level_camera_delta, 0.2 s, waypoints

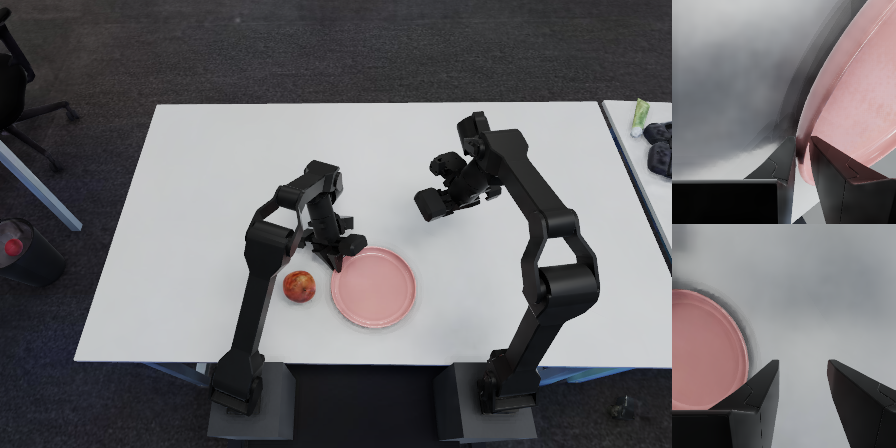R 219 758 463, -22 97 9, 89 16 42, 28. L -22 903 390, 21 78 -59, 77 -50 -38, 7. Camera 923, -2 87 49, 100 2 0

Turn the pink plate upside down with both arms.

R473552486472484506500 L500500500500500500493
